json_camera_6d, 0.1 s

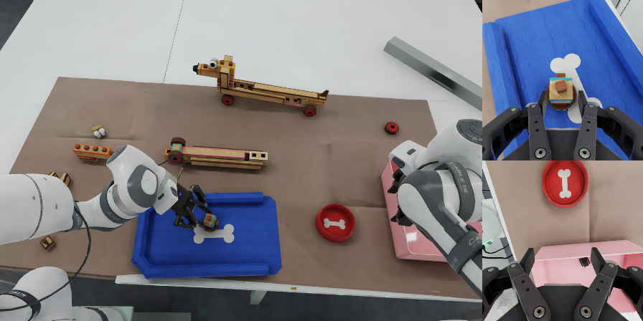R 411 124 827, -2 51 86, 16 -85 51, 81. L -114 183 963, 58 58 57, -32 81 -50, 47. Camera 975, 2 -51 -86
{"right": {"position": [0.411, 0.124, 0.827], "rotation": [-0.987, -0.145, 0.067, 0.159, -0.845, 0.510], "gripper": 0.081}, "left": {"position": [-0.114, 0.183, 0.963], "rotation": [0.751, -0.109, -0.652, -0.318, 0.805, -0.501], "gripper": 0.047}}

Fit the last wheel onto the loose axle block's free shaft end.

{"right": {"position": [0.411, 0.123, 0.827], "rotation": [-0.987, -0.144, 0.067, 0.158, -0.846, 0.510], "gripper": 0.081}, "left": {"position": [-0.110, 0.189, 0.963], "rotation": [0.677, -0.162, -0.718, -0.327, 0.808, -0.490], "gripper": 0.047}}
